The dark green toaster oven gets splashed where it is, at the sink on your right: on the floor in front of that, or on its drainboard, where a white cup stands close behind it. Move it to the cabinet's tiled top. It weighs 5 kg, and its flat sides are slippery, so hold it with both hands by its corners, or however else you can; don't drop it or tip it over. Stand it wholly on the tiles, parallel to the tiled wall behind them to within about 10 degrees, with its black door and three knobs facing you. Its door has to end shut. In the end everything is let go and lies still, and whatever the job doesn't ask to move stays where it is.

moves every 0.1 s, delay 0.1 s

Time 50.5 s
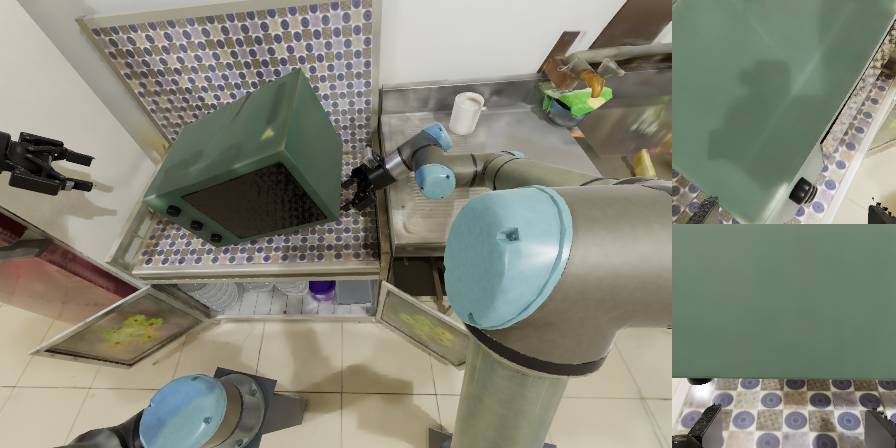C555 R485655380420560496499506600087 L363588352553579531551500414087

R491507505
R492506506
R491507506501499500500
R500500500500500500500
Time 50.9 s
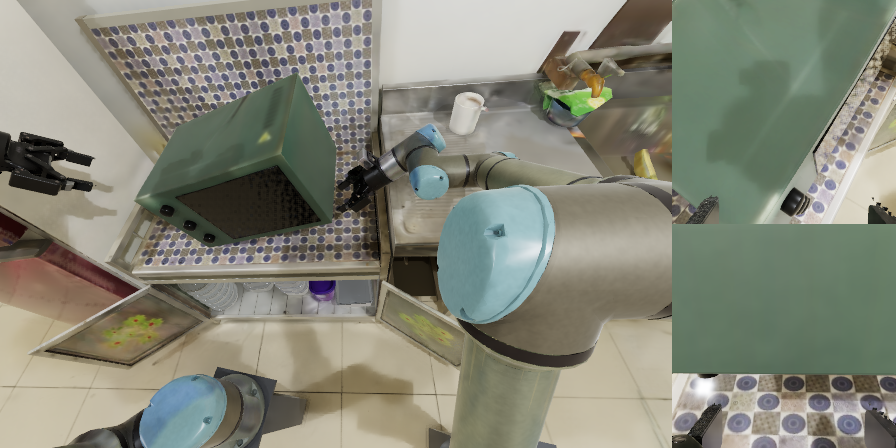C555 R483657381420560495498506600087 L363588352553579531551500414087

R500500500
R507499495
R501503499
R501503499
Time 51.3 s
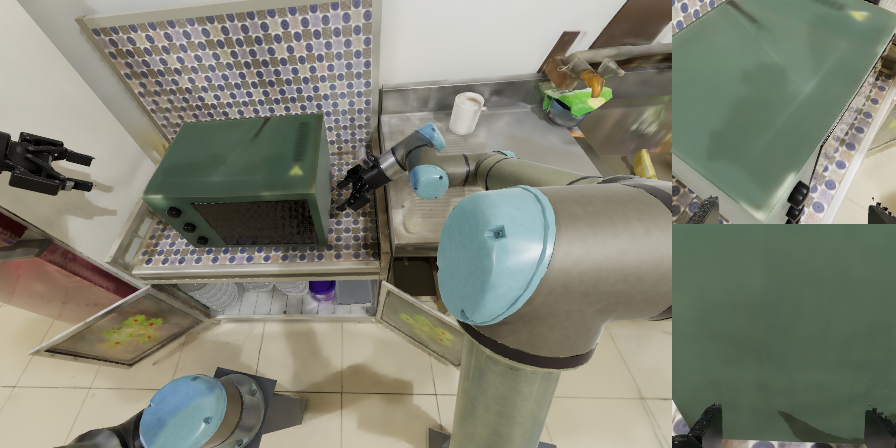C555 R482656381420560495498506600087 L363588352553579531551500414087

R501503499
R501503500
R501502500
R501502500
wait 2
